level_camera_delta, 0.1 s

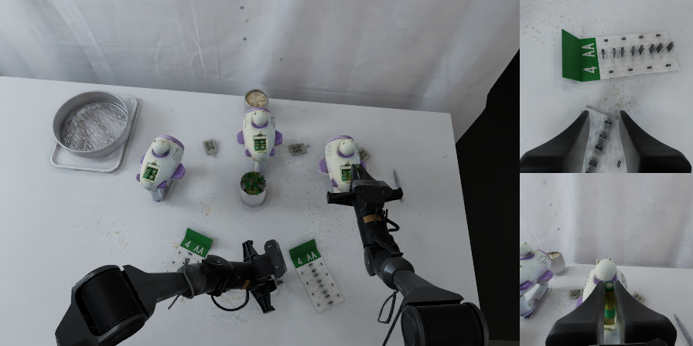R 243 820 434, -7 18 98, 100 0 7, 12. L 58 975 229, 58 79 18, 30 0 -95, 32. Camera 1003, 2 89 46, 100 -2 0

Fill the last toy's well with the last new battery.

R499499500500499500488 L511476511503499493501
